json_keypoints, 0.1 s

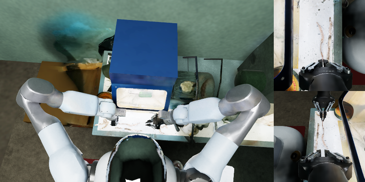R 310 -53 100, -1 57 -82, 100 0 -1, 12. L 317 134 48, 0 -12 -99, -100 0 0, 5. Camera 17 8 1299, 39 1 -92, 7 -100 2
{"right": {"points": [310.8, -121.3, 198.0, 293.9, -52.6, 99.7, 326.0, -52.6, 99.5]}, "left": {"points": [317.0, 147.4, 167.5, 304.5, 133.6, 48.3, 329.7, 133.5, 48.3]}}

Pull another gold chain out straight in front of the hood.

{"right": {"points": [313.4, -116.5, 173.4, 297.2, -44.3, 77.6, 329.4, -44.3, 77.5]}, "left": {"points": [317.2, 143.3, 148.1, 306.7, 139.0, 28.2, 327.7, 138.7, 28.2]}}
